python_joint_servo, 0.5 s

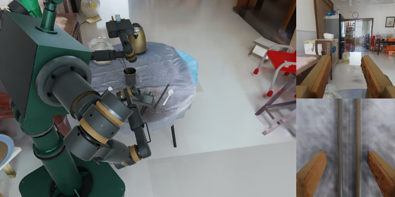R joints 147 -99 26 76 3 -70 -143, 448 -32 16, 46 28 -84, 51 -86 -1, 40. L joints -145 -110 139 -69 102 116 -71, 527 326 412, 37 90 21, 92 -38 0, 29. Camera -140 -733 926, 48 55 -69, 75 -66 0
right.servo_j([2.567, -1.729, 0.452, 1.328, 0.049, -1.217, -2.491])
right.gripper.move(0.040)
left.servo_j([-2.528, -1.923, 2.418, -1.210, 1.780, 2.027, -1.244])
left.gripper.move(0.029)

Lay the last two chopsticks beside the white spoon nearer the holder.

right.servo_j([2.566, -1.730, 0.459, 1.326, 0.053, -1.218, -2.495])
right.gripper.move(0.006)
